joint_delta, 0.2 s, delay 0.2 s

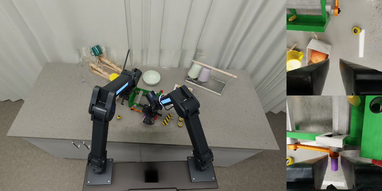R joints 31 132 70 -8 -11 -126, 364 9 54, 18 35 -92, -31 -87 -39, 22. L joints -23 120 93 -57 -21 -95, 410 147 206, 22 30 -93, -94 33 -11, 17. Camera -164 44 1059, 56 -2 -83, -3 -100 0

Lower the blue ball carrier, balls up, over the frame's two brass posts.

R479388462404472475507 L567440500460511575499
